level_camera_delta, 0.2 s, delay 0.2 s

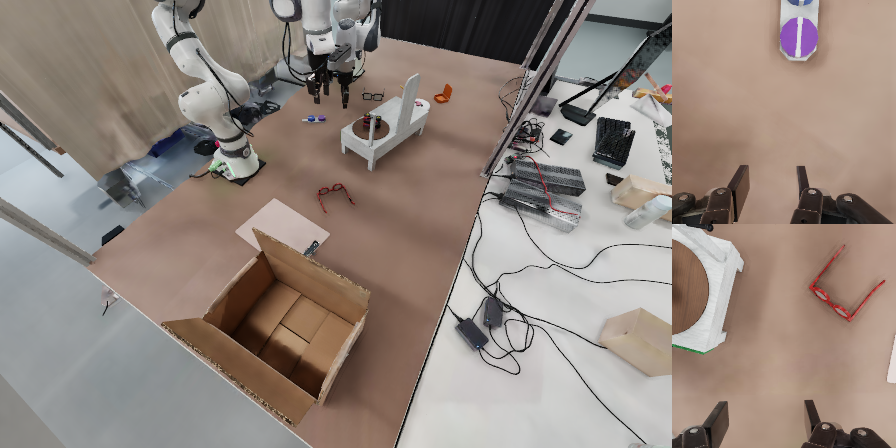R -61 522 946, 0 100 0, -49 0 -87, 63. L 32 758 1307, -1 100 1, -8 -2 100, 40. Camera 864, -1 81 58, 100 2 0

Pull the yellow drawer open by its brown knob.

R500500500500500500499 L558472501499415498499
